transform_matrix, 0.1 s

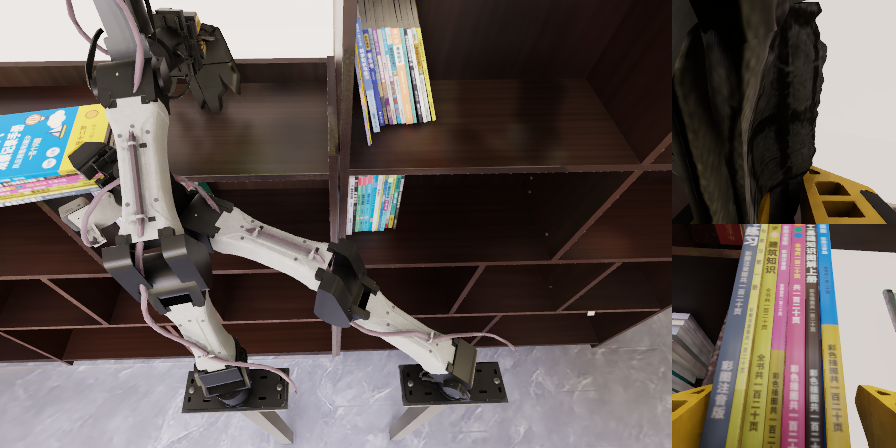R 299 433 45, 52 85 -4, -3 7 100, 77. L 501 250 184, 95 -20 -23, 24 1 97, 10. Camera -166 19 549, 56 -1 -83, -3 -100 0
right matrix: -0.852 -0.026 0.523 0.299 0.520 0.066 0.851 0.433 -0.056 0.997 -0.043 0.045; gripper: 0.077
left matrix: 0.194 0.238 0.952 0.501 0.979 0.015 -0.203 0.250 -0.062 0.971 -0.230 0.184; gripper: 0.010

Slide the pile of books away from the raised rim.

right matrix: -0.854 0.019 0.521 0.301 0.521 0.034 0.853 0.438 -0.001 0.999 -0.039 0.037; gripper: 0.094
left matrix: 0.194 0.239 0.951 0.501 0.979 0.015 -0.203 0.250 -0.063 0.971 -0.231 0.184; gripper: 0.005
